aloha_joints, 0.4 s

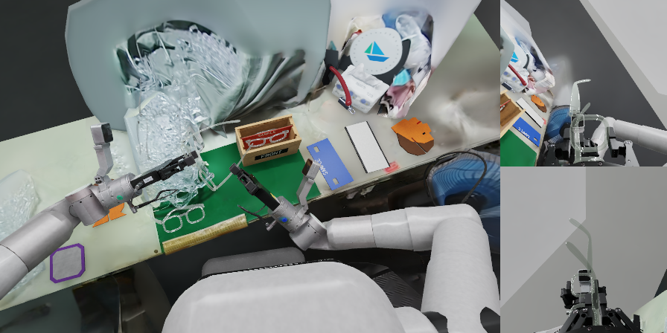R joints 41 40 -101 -104 127 -51 48, 356 19 237, 61 64 47, 60 2 -80, 9. L joints -81 72 116 -100 -121 5 -62, 380 119 279, 23 -95 20, -60 2 80, 46. Camera 119 20 844, 37 -5 -93, -15 -99 0
[-1.416, 1.256, 2.027, -1.752, -2.113, 0.085, -1.078, 0.66, 0.715, 0.691, -1.768, -1.811, 2.212, -0.892, 0.844, 0.13]

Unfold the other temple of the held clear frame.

[-1.385, 1.267, 2.035, -1.774, -2.139, 0.026, -1.081, 0.00, 0.618, 0.643, -1.720, -1.785, 2.240, -0.969, 0.902, 0.06]
